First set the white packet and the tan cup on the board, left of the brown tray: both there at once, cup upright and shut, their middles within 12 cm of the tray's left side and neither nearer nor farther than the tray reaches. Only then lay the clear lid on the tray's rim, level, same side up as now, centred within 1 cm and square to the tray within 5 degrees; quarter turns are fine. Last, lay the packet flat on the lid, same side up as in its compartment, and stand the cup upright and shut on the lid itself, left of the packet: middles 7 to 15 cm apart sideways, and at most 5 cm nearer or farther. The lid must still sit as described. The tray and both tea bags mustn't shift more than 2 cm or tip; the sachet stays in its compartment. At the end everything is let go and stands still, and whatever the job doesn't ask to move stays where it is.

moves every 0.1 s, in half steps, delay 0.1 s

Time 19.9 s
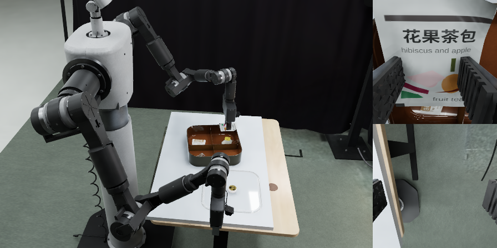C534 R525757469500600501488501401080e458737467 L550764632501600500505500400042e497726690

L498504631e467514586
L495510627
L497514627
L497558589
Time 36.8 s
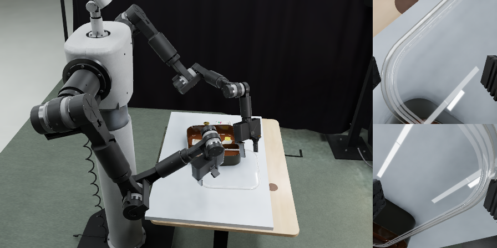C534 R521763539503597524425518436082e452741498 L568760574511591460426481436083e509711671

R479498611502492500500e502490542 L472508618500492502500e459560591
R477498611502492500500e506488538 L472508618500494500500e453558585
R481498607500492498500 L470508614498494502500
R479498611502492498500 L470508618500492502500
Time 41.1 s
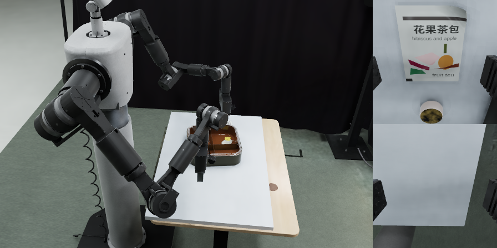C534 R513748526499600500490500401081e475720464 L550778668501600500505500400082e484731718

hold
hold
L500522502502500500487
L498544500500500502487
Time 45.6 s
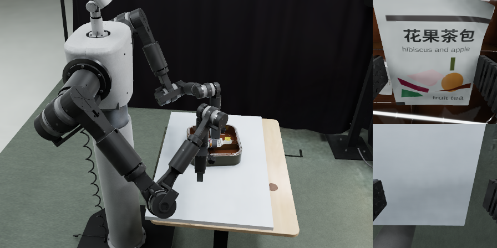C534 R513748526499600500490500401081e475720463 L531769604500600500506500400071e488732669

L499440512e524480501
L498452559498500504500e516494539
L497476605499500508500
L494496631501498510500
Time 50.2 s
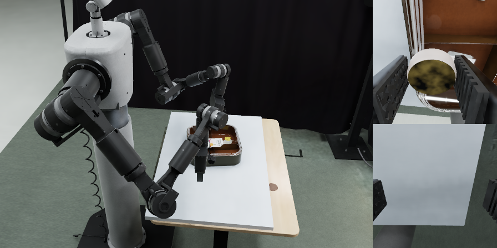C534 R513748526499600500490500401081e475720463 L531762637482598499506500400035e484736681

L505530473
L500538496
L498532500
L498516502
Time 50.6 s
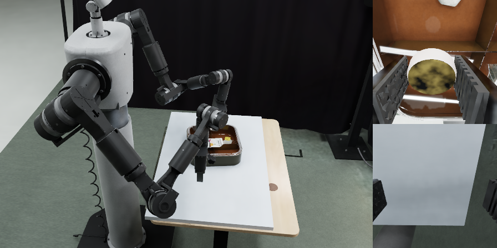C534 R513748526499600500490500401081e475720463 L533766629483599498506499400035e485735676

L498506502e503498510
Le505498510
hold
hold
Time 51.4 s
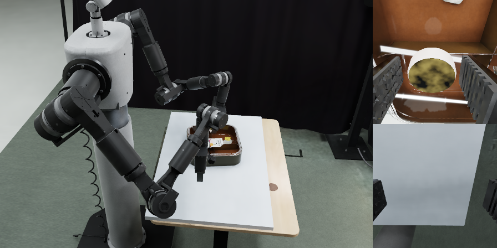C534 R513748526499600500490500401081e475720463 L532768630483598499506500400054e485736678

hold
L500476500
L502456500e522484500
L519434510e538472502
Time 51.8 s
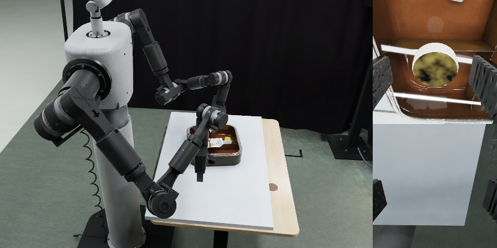C534 R513748526499600500490500401081e475720463 L532766630482598499507500400062e486735677

L533418525
L546422531
L550432535
L539450530
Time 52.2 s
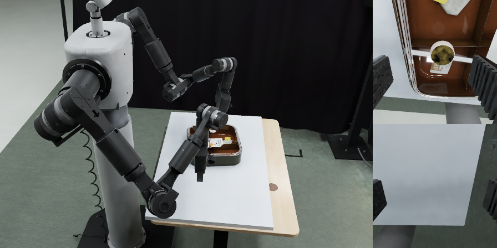C534 R513748526499600500490500401081e475720463 L538751635482598499506500400062e494728678

L530464521
L515482510
L504494504
hold
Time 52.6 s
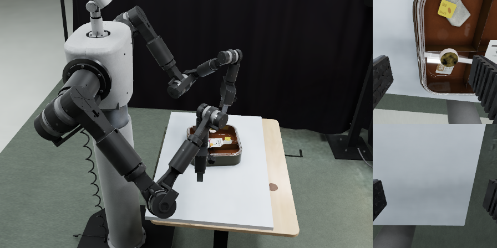C534 R513748526499600500490500401081e475720463 L543745638483599499506500400062e499724679

hold
hold
hold
hold
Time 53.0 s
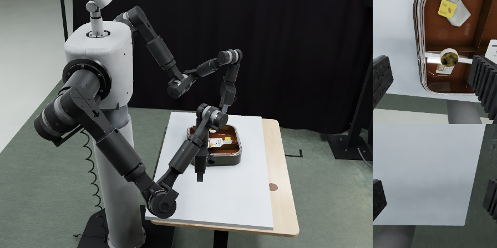C534 R513748526499600500490500401081e475720463 L543745638483598499506500400062e499724679

hold
hold
hold
hold
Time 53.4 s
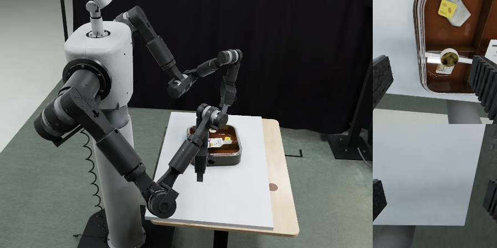C534 R513748526499600500490500401081e475720463 L543745638483598499506500400062e499724679

hold
hold
hold
hold
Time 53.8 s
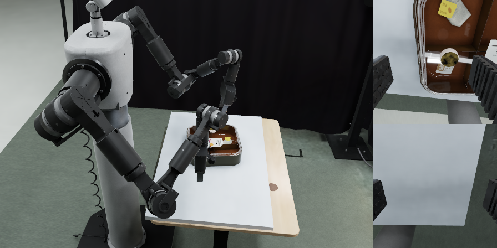C534 R513748526499600500490500401081e475720463 L543745638483598499506500400062e499724679

done
